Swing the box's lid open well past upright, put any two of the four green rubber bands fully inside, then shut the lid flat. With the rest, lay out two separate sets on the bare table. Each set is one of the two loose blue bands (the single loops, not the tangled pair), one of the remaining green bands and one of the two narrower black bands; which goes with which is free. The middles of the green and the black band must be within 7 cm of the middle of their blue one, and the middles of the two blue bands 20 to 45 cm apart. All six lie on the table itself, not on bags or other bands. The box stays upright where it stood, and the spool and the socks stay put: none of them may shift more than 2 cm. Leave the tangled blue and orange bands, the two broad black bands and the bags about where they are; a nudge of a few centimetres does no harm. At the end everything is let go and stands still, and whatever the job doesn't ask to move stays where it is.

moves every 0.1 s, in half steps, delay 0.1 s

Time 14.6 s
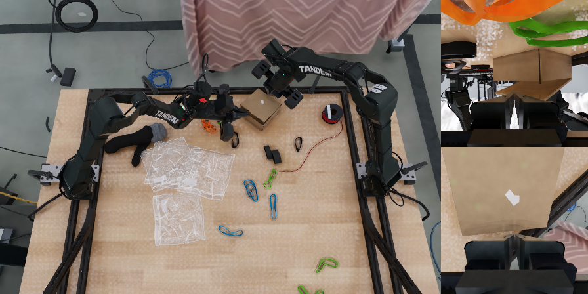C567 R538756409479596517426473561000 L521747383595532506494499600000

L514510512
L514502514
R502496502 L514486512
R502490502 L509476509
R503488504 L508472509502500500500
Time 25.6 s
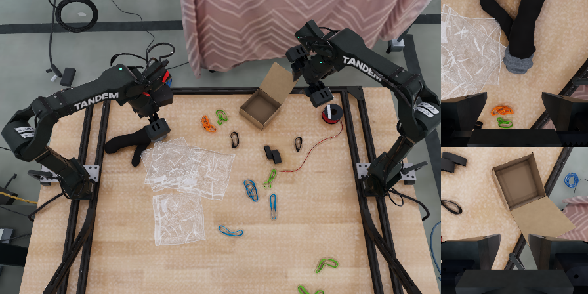C567 R554723393480597516454476585038 L448730370513599509453498588079

R425566386490468489500
R430574365492462485500
R442578353493460483500
R457576347495460483500
R476572350495462485500
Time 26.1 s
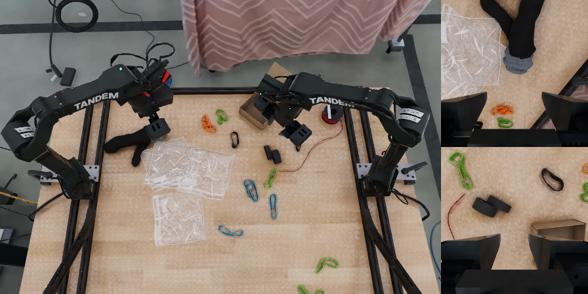C567 R537741362488599504428489568038 L448730370513599509453498588079

R492564362498464486500
R506554386500470488500
R511540415500478490500
R510524450501486494500
R503508481500494498500
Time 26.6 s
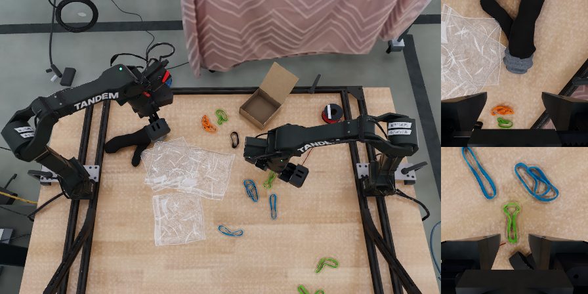C567 R536754333498600501412498547038 L448730370513599509453498588079

R502502498
hold
hold
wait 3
R498504500
R500508500
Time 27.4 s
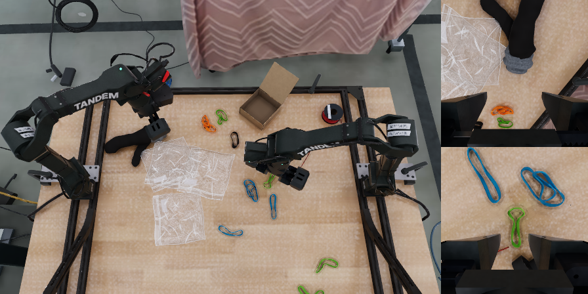C567 R537755332499600501411499546038 L448730370513599509453498588079

R500510500
R500508500
R500508500
R500510500
R500512500
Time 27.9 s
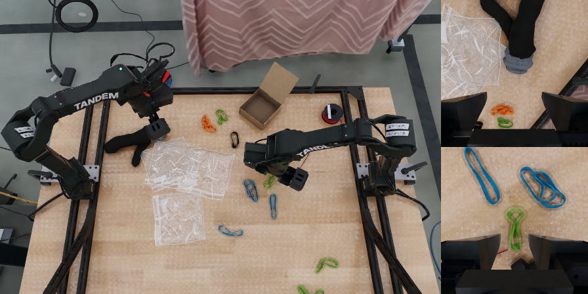C567 R536757331499600501411498546038 L448730370513599509453498588079

R500510500
R502510500
R500510500
R500510500
R500508500
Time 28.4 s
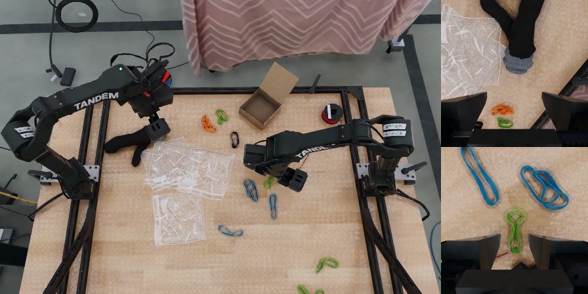C567 R536759331499600501411498546038 L448730370513599509453498588079

R502508500
R502510500
R502510500
R500508500
R500508500
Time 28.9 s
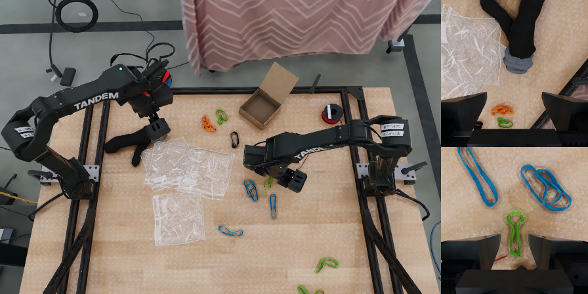C567 R536761331499600501411498546038 L448730370513599509453498588079

R500508500
R500508500
R500508500
R502508500
R502508500
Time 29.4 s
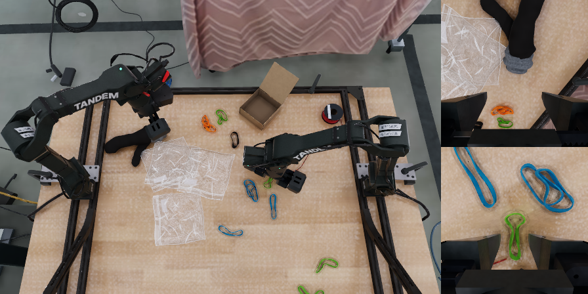C567 R536763331499600501411498546038 L448730370513599509453498588079

R500508500
R500508500
R500500500
R500500500
R500500500
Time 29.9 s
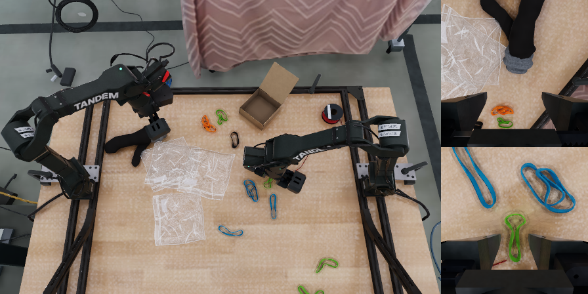C567 R536764331498600501411498546038 L448730370513599509453498588079

hold
hold
R500498500500500500462
R502498502500500500462
R502476502500500500475
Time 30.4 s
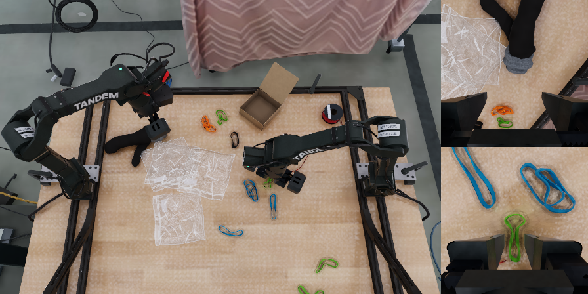C567 R536764331499600501411499546019 L448730370513599509453498588079

R502454500500500500489
R500446500500500500489
R502452500500500500490
R500472500
R500490500
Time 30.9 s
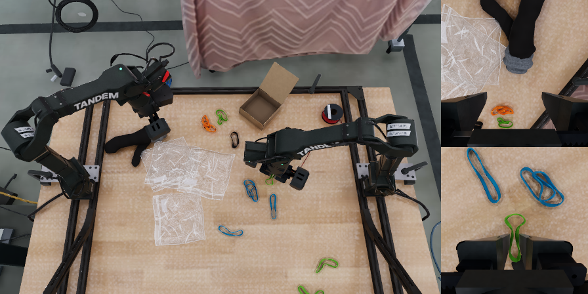C567 R537754332499600501411499546012 L448730370513599509453498588079

hold
hold
R492496511502502502490
R470490541503508504490
R446482582503516508490
R433476624504522510490
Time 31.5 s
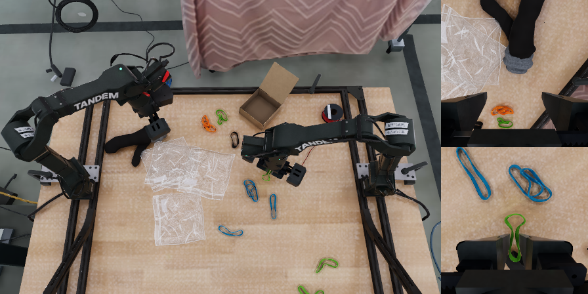C567 R532752337497600501413497549012 L448730370513599509453498588079

R434476656506524511490
R450476678510526511490
R469478683510526511490
R489482670509524509490
R502488637507520507490
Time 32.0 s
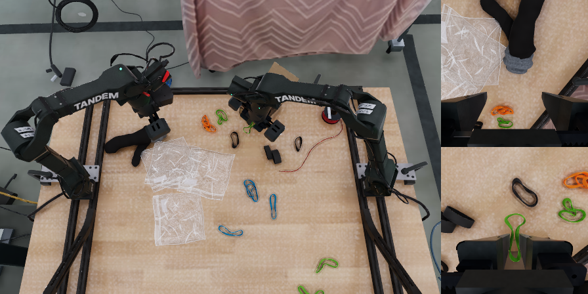C567 R521748378489599509427486566012 L448730370513599509453498588079

R505492584505512503490
R503496534
R501500506
hold
hold
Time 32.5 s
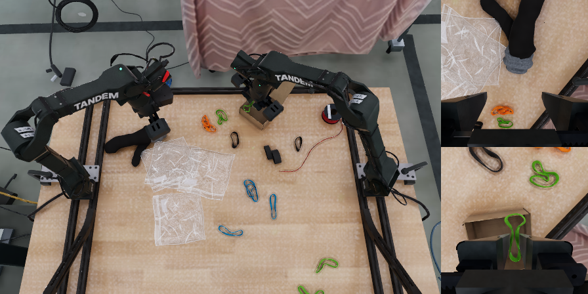C567 R522747392488599512432483571012 L448730370513599509453498588079

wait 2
R500520500
R498538500
R500552500
R500554502
R500544500
R502540500
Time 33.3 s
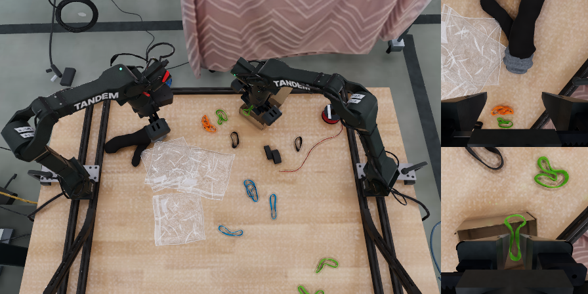C567 R521755393487598513432481571012 L448730370513599509453498588079

R502528498500500498514
R506518497499500496509
R504514497497500496506
R500504498
hold
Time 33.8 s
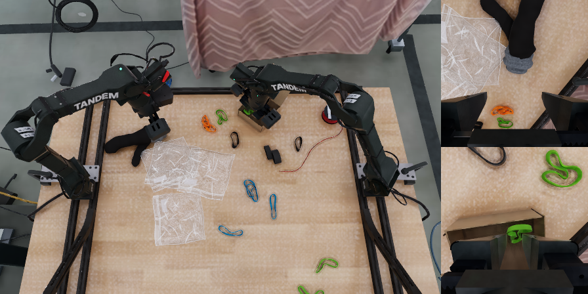C567 R522760393488599513432483571020 L448730370513599509453498588079

hold
R502484500
R500466500
R500448500500500502509
R500440498500500502509
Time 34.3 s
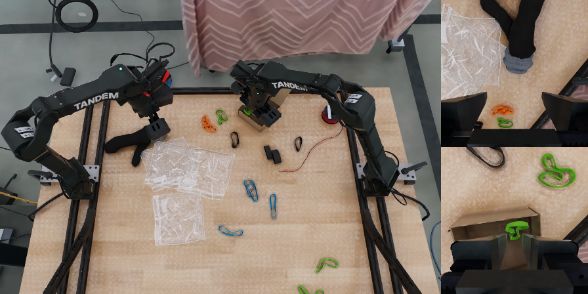C567 R522756392488599512432483571021 L448730370513599509453498588079

R500448500502500500519
R500462500500500500514
R500482500500500500508
R500492500
hold
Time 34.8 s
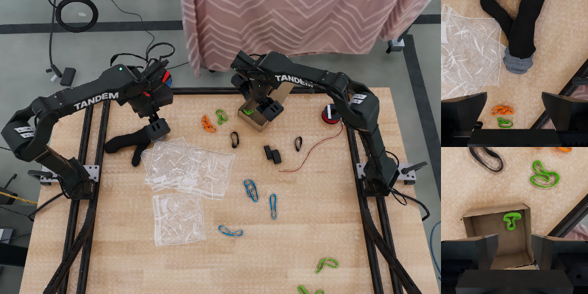C567 R522747392488598513432483571041 L448730370513599509453498588079

hold
R497500492500498500500
R490500473500488498500
R479500445500474498500
R470502416501462496500
R466504388501452496500
R468504363501442496500
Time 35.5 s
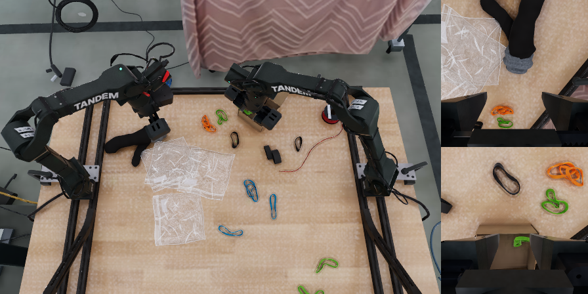C567 R517747379488599510419484556041 L448730370513599509453498588079

R477506344501432494500
R489508330501424494500
R503508317503418493500
R520508310503414493500
R540508309503410493500
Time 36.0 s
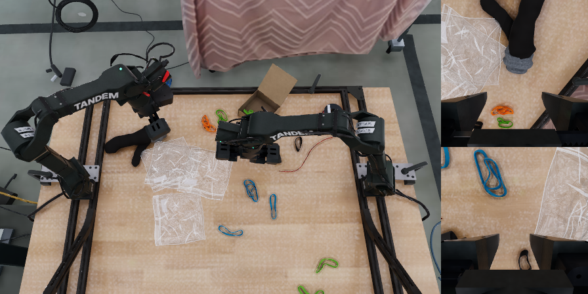C567 R513748337488599503401489496041 L448730370513599509453498588079

R562510316503408493500
R578512327503406495500
R594514341503406495500
R607512357503408495500
R614512376503412495500
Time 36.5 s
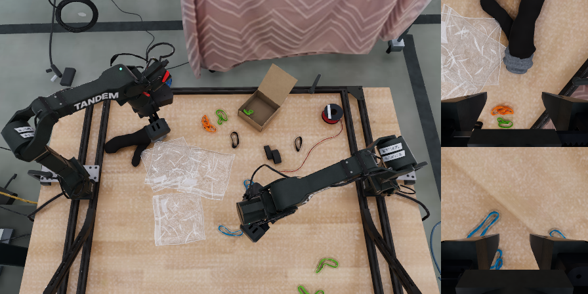C567 R531751293493600498434494425041 L448730370513599509453498588079

R617512396503416495500
R614514417503422495500
R609512434504428497500
R598512452504436497500
R584510466504444497500
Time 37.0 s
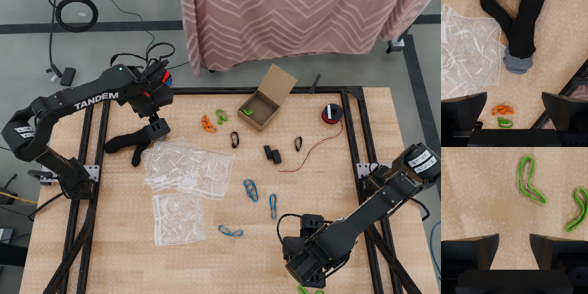C567 R560754270499600497497497400041 L448730370513599509453498588079

R568508479502456498500
R550506486502468498500
R529504493500482500500
R512500496500494500500
hold
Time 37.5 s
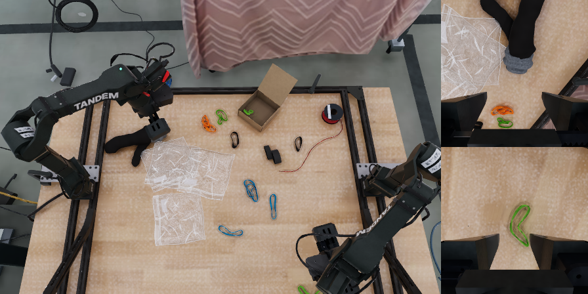C567 R573755265501600499527498404041 L448730370513599509453498588079

hold
hold
hold
R500516500
R500532500
R500538502
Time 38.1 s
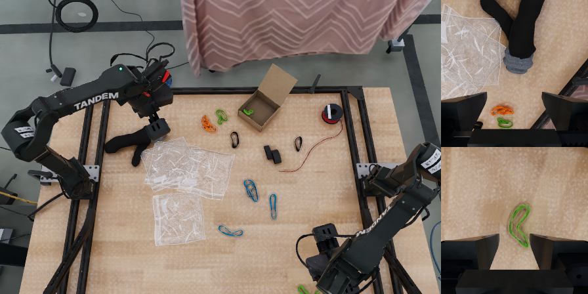C567 R573757265501600499527498404041 L448730370513599509453498588079

R500532500
R500522500
R500516500
R500508500500500500460
R500504500500500500460
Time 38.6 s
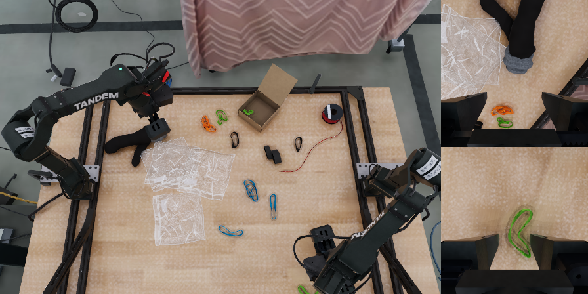C567 R573763265501600499527498404035 L448730370513599509453498588079

R500500500500500500472
R500500502500500500483
R500500502500500500483
R502500500500498500484
R502482500
R500464500
R498458500
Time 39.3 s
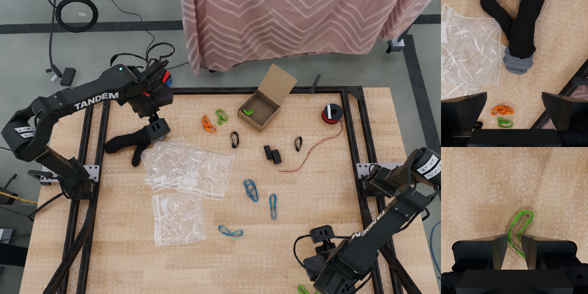C567 R573761265500600498527498404018 L448730370513599509453498588079

R500462500
R500478500
R500492500
hold
hold
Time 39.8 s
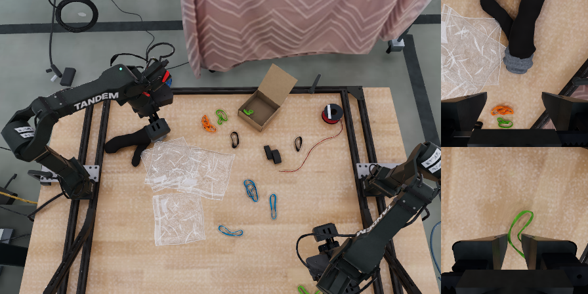C567 R573755265501600498527498404018 L448730370513599509453498588079

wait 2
R496500501500504500490
R481498505500512500490
R461494512502522500490
R443492523502534498490
R426488532502544498490
R412488547502552498490
R401486563502560498490
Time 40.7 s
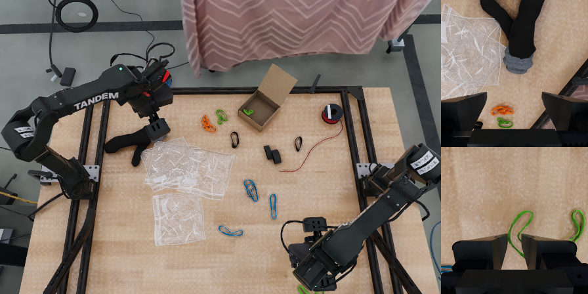C567 R560753271501600499501499400018 L448730370513599509453498588079

R396488582504568497490
R395486600504574497490
R398486620503578495490
R403488639501580496490
R416490655501582496490
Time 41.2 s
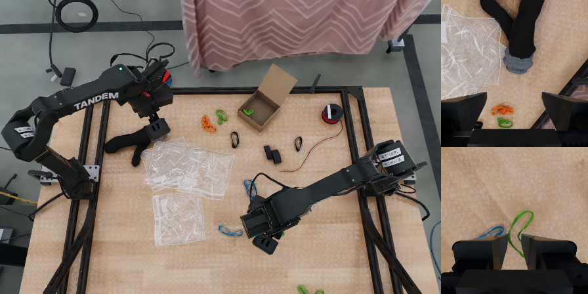C567 R533750295503600500443502418017 L448730370513599509453498588079

R432490669503584495490
R450490678503584495490
R469494683503582495490
R489496684501578496490
R509498679501576496490
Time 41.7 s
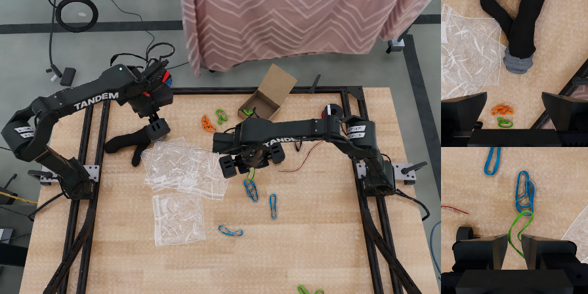C567 R519748340507600499403506477017 L448730370513599509453498588079

R525498666501570496490
R536498650501564496490
R542498633501556496490
R544500612499550496490
R542502586499540496490
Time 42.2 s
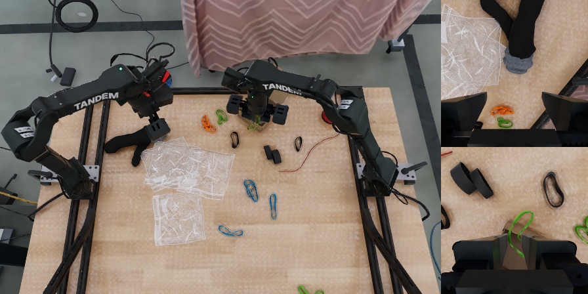C567 R527748379509600497406509532017 L448730370513599509453498588079

R534502561500528498490
R520502535500516500490
R506500513500506500490
hold
hold
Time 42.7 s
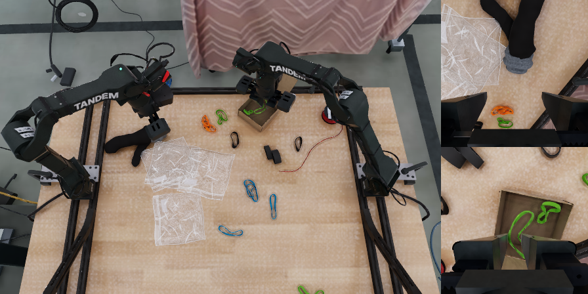C567 R533748390509599495413510548017 L448730370513599509453498588079

hold
hold
R502520500
R500536502
R500544500
R498546500
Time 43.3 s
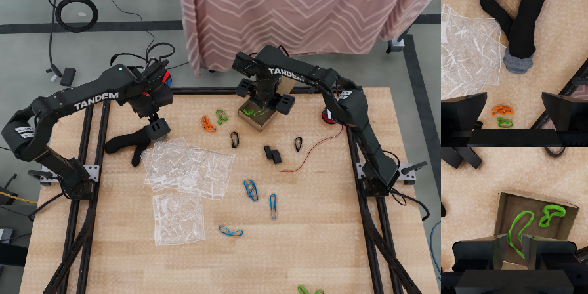C567 R533753390509599495413511548017 L448730370513599509453498588079

R500538500
R500530500
R500514500500500500514
R500504500500500500509
R500500500500500500507
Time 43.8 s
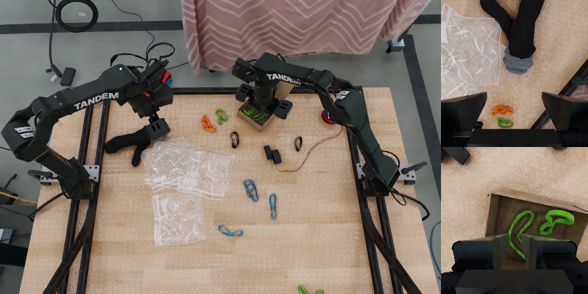C567 R533760390509599495413510548022 L448730370513599509453498588079

hold
hold
hold
R500480498
R500458498
R502432500
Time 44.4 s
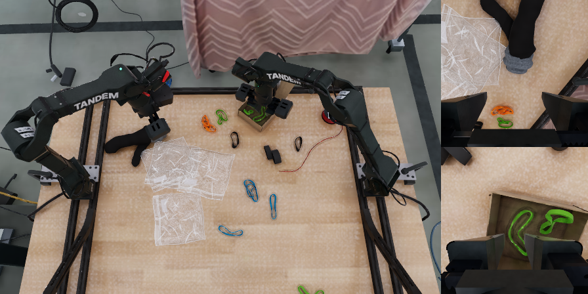C567 R533758390509599495413511548026 L448730370513599509453498588079

R502420500
R502434500
R502452498
R502476498
R500492500
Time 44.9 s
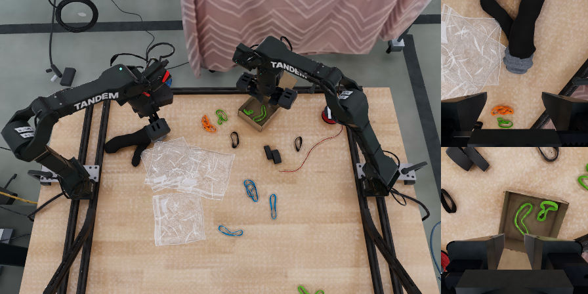C567 R533743390509599495413511548026 L448730370513599509453498588079

hold
hold
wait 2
R494504499503504506500
R488510500508508513500
R480518501514514522500
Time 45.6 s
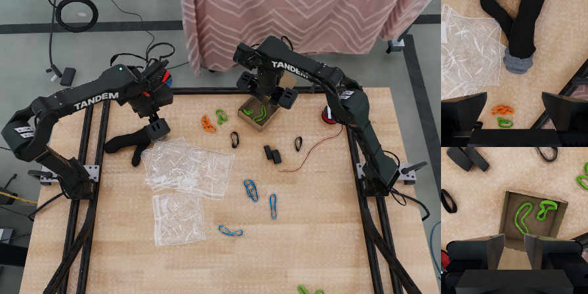C567 R533743390507600496414508550026 L448730370513599509453498588079

R476520500519516527500
R474522500519518529500
R472522500519518531500
R476520502517518528504
R482520501514514524500
